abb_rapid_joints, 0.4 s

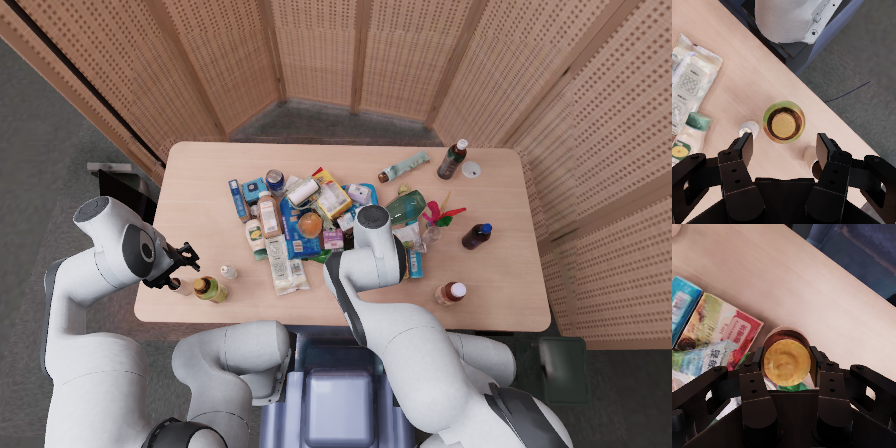R joints -6 -34 46 -165 30 127 112, 244 -80 156, -12 -8 -99, -57 82 0, 38. L joints 13 -45 30 -159 18 102 117, 186 431 254, -17 -17 -97, -70 72 0, 57. Camera 3 18 1154, 36 1 -93, 3 -100 0
T_ROB_R: MoveAbsJ [-5.7,-34.1,46.3,-164.8,30.2,126.7,112.4], vmax, fine, tool0;
T_ROB_R: g_MoveTo 37.8;
T_ROB_L: MoveAbsJ [13.2,-45.0,29.7,-158.6,18.1,102.3,117.0], vmax, fine, tool0;
T_ROB_L: g_MoveTo 57.2;

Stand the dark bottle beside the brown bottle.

T_ROB_R: MoveAbsJ [-5.5,-36.1,44.8,-164.3,30.0,124.0,113.9], vmax, fine, tool0;
T_ROB_R: g_MoveTo 0.0;
T_ROB_L: MoveAbsJ [13.0,-45.3,29.8,-158.6,18.3,102.2,116.6], vmax, fine, tool0;
T_ROB_L: g_MoveTo 56.8;
